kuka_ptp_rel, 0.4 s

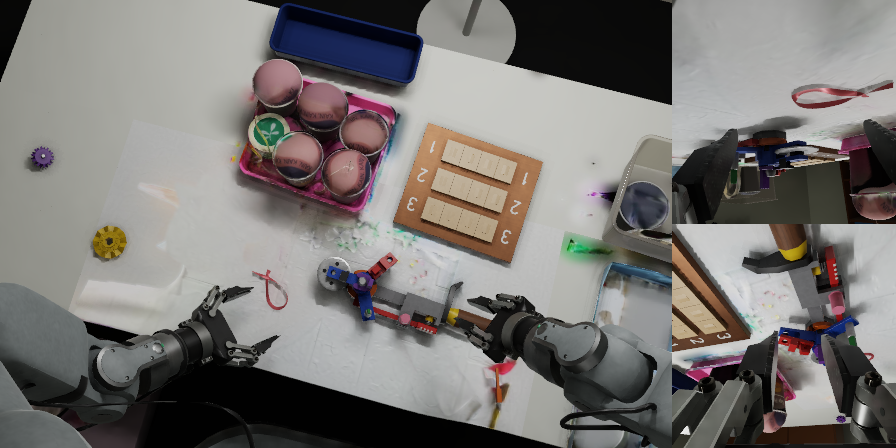R joints 3 35 -91 108 -125 18 -5, 327 -101 134, 21 49 -85, -93 37 -1, 31. L joints 15 -39 110 -88 124 35 28, 259 189 40, 54 -54 -64, 71 71 0, 79. Camera 142 42 1317, 22 6 -97, 26 -97 0

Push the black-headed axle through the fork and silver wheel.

R: PTP_REL {A1 -0.54, A2 -14.23, A3 -0.31, A4 -3.77, A5 -8.91, A6 -10.56, A7 11.56}
R: GRIP(30.3)
L: GRIP(80.2)
